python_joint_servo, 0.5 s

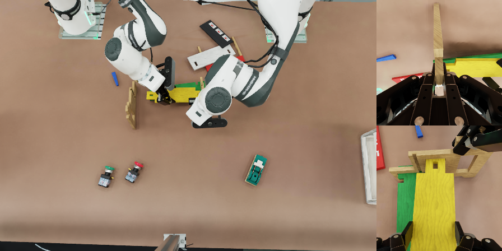R joints 41 25 7 -121 50 160 -88, 418 -32 90, -2 47 -88, 100 0 -2, 66. L joints -33 40 -3 -84 -16 105 -34, 460 96 120, -43 -3 -90, 5 -100 1, 11. Camera 891 38 1033, -34 -1 -94, -1 100 0
right.servo_j([0.715, 0.433, 0.126, -2.107, 0.864, 2.785, -1.540])
right.gripper.move(0.066)
left.servo_j([-0.578, 0.694, -0.052, -1.473, -0.271, 1.831, -0.596])
left.gripper.move(0.011)

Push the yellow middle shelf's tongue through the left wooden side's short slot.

right.servo_j([0.701, 0.465, 0.127, -2.051, 0.832, 2.740, -1.580])
right.gripper.move(0.025)
left.servo_j([-0.582, 0.700, -0.051, -1.467, -0.266, 1.833, -0.601])
left.gripper.move(0.000)
